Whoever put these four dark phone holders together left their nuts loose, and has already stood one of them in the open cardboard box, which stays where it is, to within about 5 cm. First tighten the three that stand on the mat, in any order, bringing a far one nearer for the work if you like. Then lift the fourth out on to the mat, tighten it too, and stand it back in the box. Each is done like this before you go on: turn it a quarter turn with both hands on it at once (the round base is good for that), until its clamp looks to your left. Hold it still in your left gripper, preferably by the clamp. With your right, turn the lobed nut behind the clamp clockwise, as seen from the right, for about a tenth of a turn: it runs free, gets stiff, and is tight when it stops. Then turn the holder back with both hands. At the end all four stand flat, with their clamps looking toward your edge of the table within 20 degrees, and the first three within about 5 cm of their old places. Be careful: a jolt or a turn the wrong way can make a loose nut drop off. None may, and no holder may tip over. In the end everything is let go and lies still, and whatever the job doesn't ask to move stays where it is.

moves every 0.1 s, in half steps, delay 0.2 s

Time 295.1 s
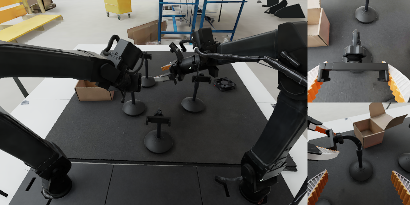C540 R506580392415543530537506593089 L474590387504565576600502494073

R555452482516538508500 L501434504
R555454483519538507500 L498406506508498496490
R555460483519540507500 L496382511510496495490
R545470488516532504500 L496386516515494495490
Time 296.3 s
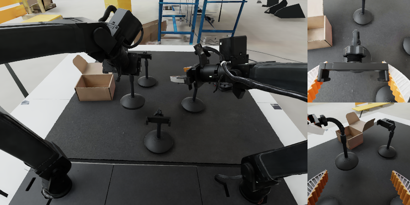C540 R522575383426535557563507578089 L475573384505571570599504489073

R509474505514510497500 L496418524520488492490
R507476505511508498500 L498422525520488492490
R505486504509506499500 L498422525520488492490
R503496503 L498418525520490490490
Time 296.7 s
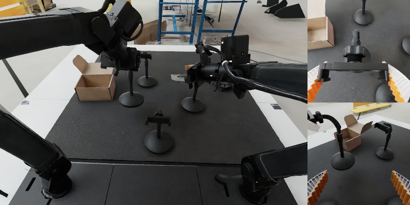C540 R523573383427533560564504576089 L474569384504572569599504489073

R499500502 L498418525520488490490
L497424527521488488490
R496500499 L497432527520488490490
R497500497 L496438524520488490490
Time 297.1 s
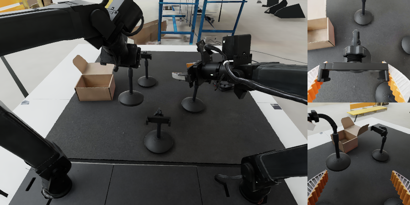C540 R524572384429531563567501575089 L475566384504573568599505489073

R497500497 L495436526523488489490
R497500497 L497434527523488489490
R497500497 L497434527524488487490
L497438527523488489490
